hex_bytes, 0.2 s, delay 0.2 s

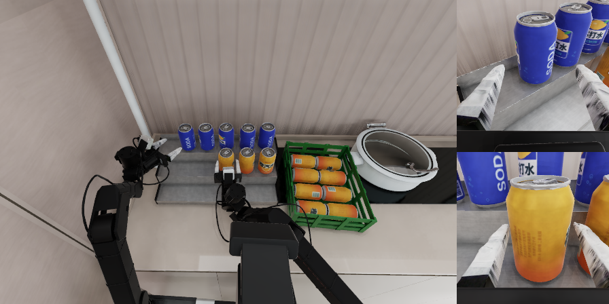R -10 679 545, -4 -15 99, 100 1 5, 76. L -233 593 566, 58 6 81, 81 0 -58, 80. Camera 843, 0 75 67, 100 1 0

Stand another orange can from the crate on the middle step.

9568A177488F7A46903E3800800800800800800356
